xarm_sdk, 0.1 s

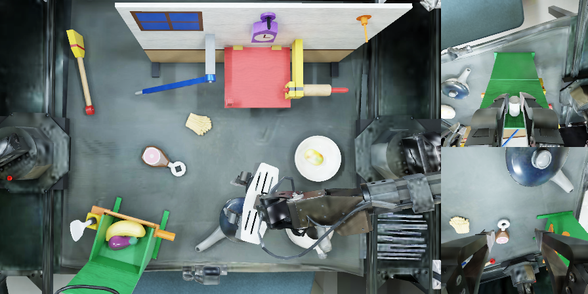R -92 -39 163, -3 41 -91, -94 29 16, 51. L -300 232 225, 37 -10 -92, 27 96 0, 16. Camera 1 2 868, 2 -2 -100, 1 -100 2
right.set_servo_cartesian([-91.8, -39.0, 163.0, 169.9, 22.2, -111.0])
right.set_gripper_position(672)
left.set_servo_cartesian([-300.1, 231.7, 224.8, 179.9, 22.5, 164.3])
left.set_gripper_position(211)

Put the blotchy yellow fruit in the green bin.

right.set_servo_cartesian([-78.9, -68.9, 138.5, 172.4, 17.8, -111.5])
right.set_gripper_position(676)
left.set_servo_cartesian([-299.9, 231.8, 224.5, 179.7, 22.6, 164.3])
left.set_gripper_position(178)
